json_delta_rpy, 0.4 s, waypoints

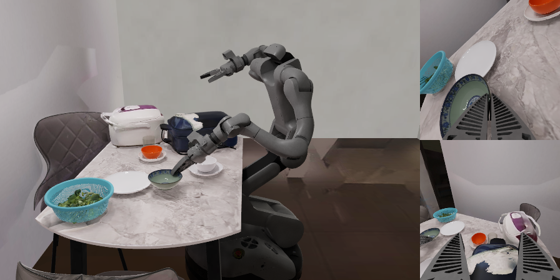R 264 -319 403, 94 3 -35, 2 -100 -2, 119. L 583 146 72, 72 -21 -66, -64 -55 -53, 4. Camera 964 1688 810, -32 -88 -34, -94 34 0

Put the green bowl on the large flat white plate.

{"left": {"position": {"x": 3.2, "y": -3.3, "z": 11.9}, "rotation": {"roll": -0.1, "pitch": -0.3, "yaw": 0.0}, "grip": 0.00}}
